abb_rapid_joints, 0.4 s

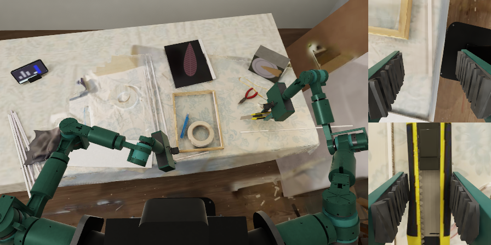R joints -51 46 76 -69 60 106 -82, 514 -423 62, -7 24 -97, 99 10 -5, 35. L joints 14 84 2 -99 -67 75 -33, 308 29 61, 6 -26 -96, -97 -24 0, 47. Camera 2 -15 1155, 40 -1 -92, -1 -100 1
T_ROB_R: MoveAbsJ [-50.9,46.3,76.1,-68.7,59.6,105.6,-81.6], vmax, fine, tool0;
T_ROB_R: g_MoveTo 35.2;
T_ROB_L: MoveAbsJ [14.0,84.0,1.7,-98.9,-66.9,75.0,-33.5], vmax, fine, tool0;
T_ROB_L: g_MoveTo 47.4;

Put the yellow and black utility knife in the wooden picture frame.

T_ROB_R: MoveAbsJ [-47.8,61.7,83.8,-74.5,45.2,114.0,-63.5], vmax, fine, tool0;
T_ROB_R: g_MoveTo 18.9;
T_ROB_L: g_MoveTo 46.7;
